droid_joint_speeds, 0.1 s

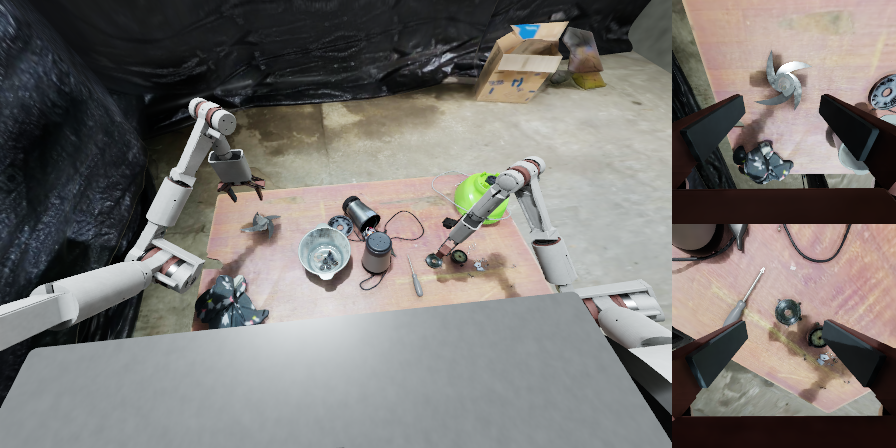R joints 120 -55 -105 -108 48 124 -12, 393 -388 127, -1 1 -100, 63 -77 -2, 78. L joints -126 -91 125 -91 -22 121 -41, 606 241 190, 0 1 -100, -1 -100 -1, 78. Torso joints 558. Base. Head -6 59. Camera 116 -7 804, 51 -5 -86, -10 -100 0

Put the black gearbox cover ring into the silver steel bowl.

[-0.04, 0.07, 0.01, -0.01, 0.02, -0.03, -0.04, 0.01, 0.00, 0.00, 0.00, 0.00, 0.00, 0.00, 0.00, 0.00, 0.000, 0.000, 0.000, 0.00, 0.00, 0.00]
